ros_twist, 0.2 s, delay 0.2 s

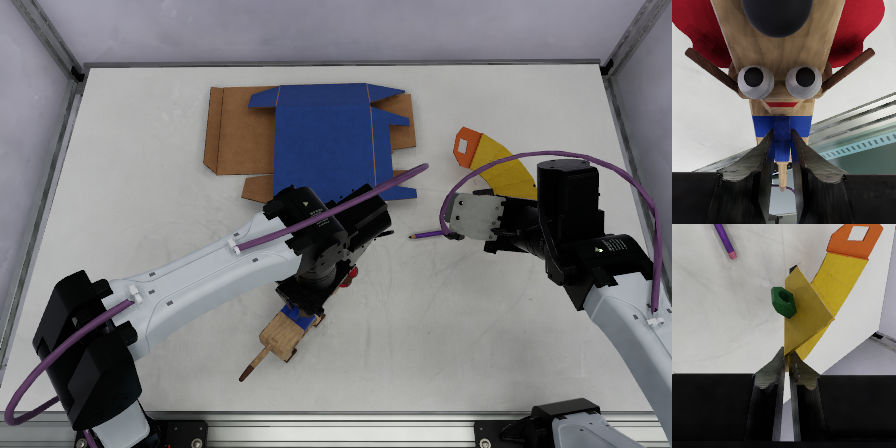R 323 -263 156, 62 25 -74, 78 -16 60, 2. L 188 57 124, 7 2 -100, -62 -78 -6, 12. Camera -25 -3 869, 42 1 -91, 0 -100 -1

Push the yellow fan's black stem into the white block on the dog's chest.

right_twist: {linear: {x: -0.069, y: 0.050, z: -0.019}, angular: {x: 0.04, y: -0.33, z: 0.62}}
right_gripper: {position: 0.000}
left_twist: {linear: {x: 0.003, y: 0.005, z: -0.021}, angular: {x: 0.00, y: 0.01, z: -0.30}}
left_gripper: {position: 0.000}
